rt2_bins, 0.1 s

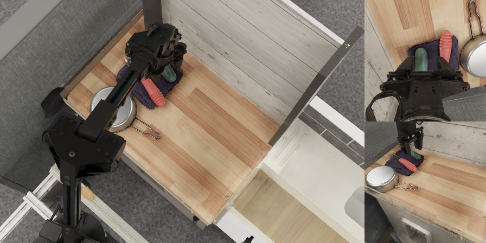R 354 107 53, -3 -1 -100, -97 24 3, 37. Camera 100 -168 1037, 19 17 -97, 66 -75 0

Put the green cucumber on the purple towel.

0 118 112 136 128 129 127 66
